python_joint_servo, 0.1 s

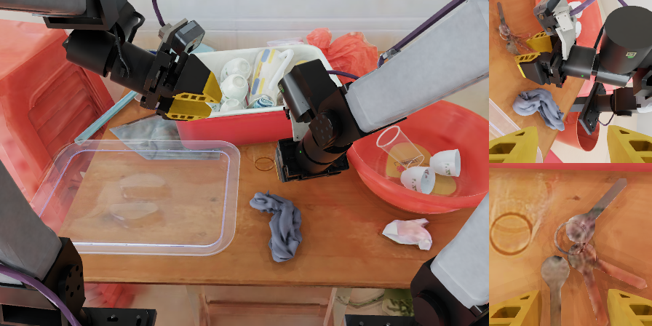R joints 31 88 36 -7 10 15, 296 -85 31, 52 11 -84, 22 -97 1, 41. L joints -5 90 66 -63 62 22, 262 62 193, -5 -88 -46, -44 -40 81, 44. Camera -181 -14 499, 72 4 -69, 4 -100 -2
right.servo_j([0.543, 1.530, 0.620, -0.119, 0.172, 0.264])
right.gripper.move(0.041)
left.servo_j([-0.080, 1.574, 1.144, -1.094, 1.085, 0.376])
left.gripper.move(0.044)

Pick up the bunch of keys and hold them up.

right.servo_j([0.602, 1.324, 0.654, -0.301, 0.205, 0.275])
right.gripper.move(0.022)
